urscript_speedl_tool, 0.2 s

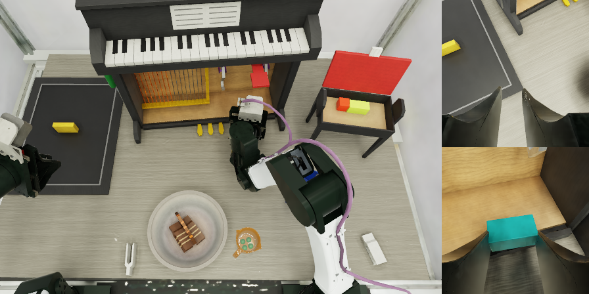R 98 786 487, 19 15 97, 98 -5 -18, 51. L -334 579 245, 35 50 79, 91 0 -41, 26. Camera 826, 1 90 43, 100 -2 0

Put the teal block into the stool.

speedl(in_tool([0.048, 0.072, -0.097, 0.02, -0.14, -0.01]), a=5) # right
rq_move(166) # right
speedl(in_tool([0.000, 0.000, 0.000, 0.00, 0.00, 0.00]), a=5) # left
rq_move(179) # left
